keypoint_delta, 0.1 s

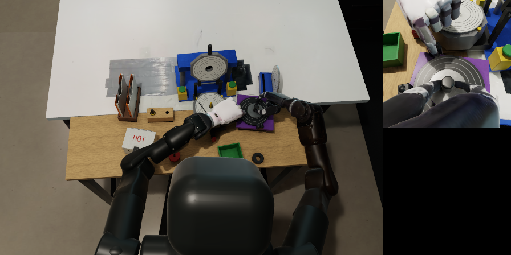R 251 1089 546, -69 72 -5, -6 1 100, 17, tips -19 88 180, -20 125 190, -27 87 128, -44 92 126, -64 97 121. L 182 1108 512, 32 93 17, 81 -36 46, 18, tips -2 106 162, -4 150 168, 13 111 115, 30 104 112, 46 110 111. Camera 1180, 1 92 40, 100 -1 0

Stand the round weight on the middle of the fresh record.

R500502501497499518499498484t500500500i500499500 L504501498486506489514494506t500500500i500499500
